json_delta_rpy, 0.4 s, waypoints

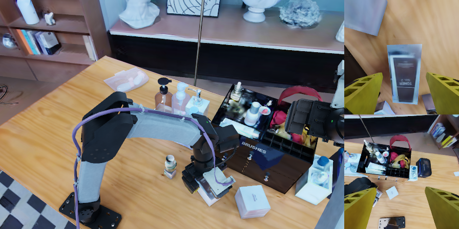R 260 -273 386, 68 -6 -73, 0 -100 7, 93. L 227 -76 50, -6 -19 -98, -83 55 -6, 82. Camera -110 -101 705, 63 27 -72, 40 -92 0

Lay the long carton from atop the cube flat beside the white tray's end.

{"right": {"position": {"x": -0.4, "y": 0.9, "z": 4.8}, "rotation": {"roll": 0.0, "pitch": -1.2, "yaw": 0.4}}, "left": {"position": {"x": -0.9, "y": -1.7, "z": -19.6}, "rotation": {"roll": 2.1, "pitch": 1.6, "yaw": 0.0}, "grip": 0.87}}
